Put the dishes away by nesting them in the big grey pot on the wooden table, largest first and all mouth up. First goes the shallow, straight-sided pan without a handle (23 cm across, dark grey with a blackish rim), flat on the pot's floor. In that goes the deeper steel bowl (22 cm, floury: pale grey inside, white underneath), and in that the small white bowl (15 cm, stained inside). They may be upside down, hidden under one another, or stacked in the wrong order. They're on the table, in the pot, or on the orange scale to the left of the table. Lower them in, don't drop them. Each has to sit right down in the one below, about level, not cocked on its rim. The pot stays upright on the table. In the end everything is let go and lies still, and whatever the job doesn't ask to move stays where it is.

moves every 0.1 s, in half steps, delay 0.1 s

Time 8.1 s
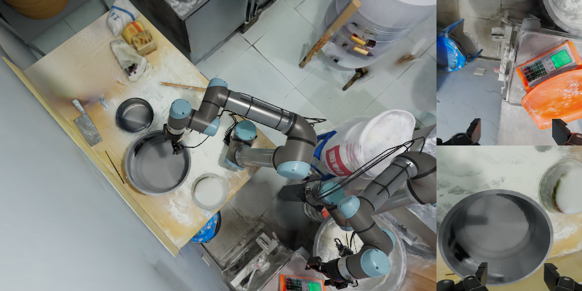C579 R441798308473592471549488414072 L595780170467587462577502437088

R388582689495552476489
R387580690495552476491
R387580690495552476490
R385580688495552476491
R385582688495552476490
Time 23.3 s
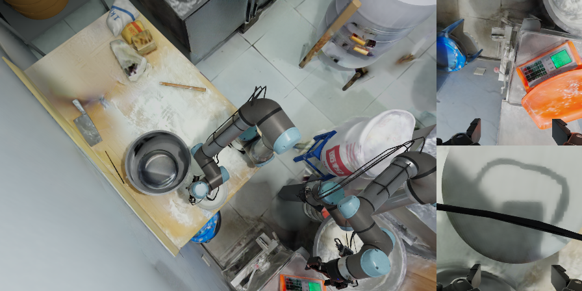C579 R462869258479598504484500401087 L595780170467587462577502437088

R557524490
R566512489
R572506489
R573502488
R575500490
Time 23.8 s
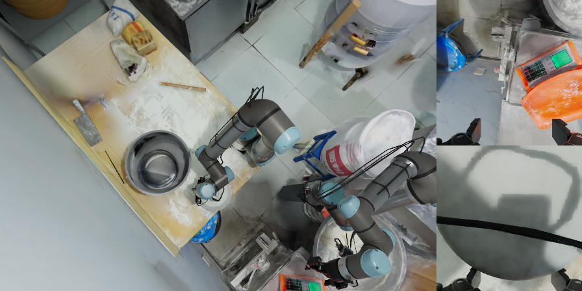C579 R470874257479598503485500401087 L595780170467587462577502437088

R566496491
R554492493
R538460497504500499500
R524432499508498501500
R532408504528490507500
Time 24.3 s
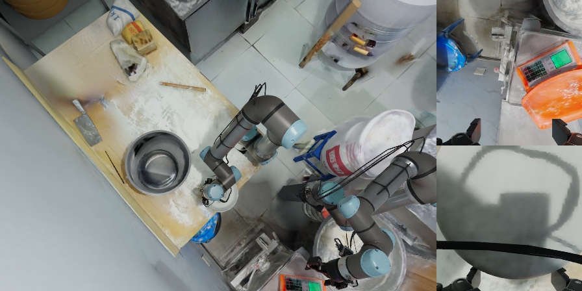C579 R480872255479598504485501401087 L595780170467587462577502437088

R545394507547482513500
R563392508566476519500
R578392508580470521500
R588402498588468525500
R595410487592466524500
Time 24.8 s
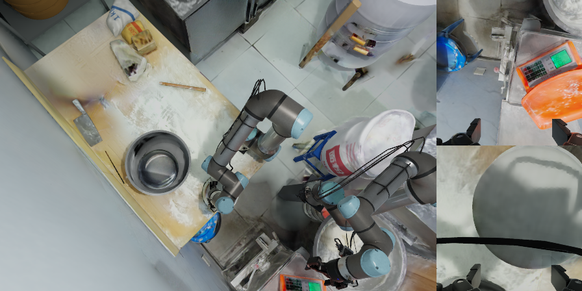C579 R487858256472592526492525403087 L595780170467587462577502437088

R601430465593464526500
R606444449595462527500
R611464428595462527500
R615480413596462526500
R616494405595462527500
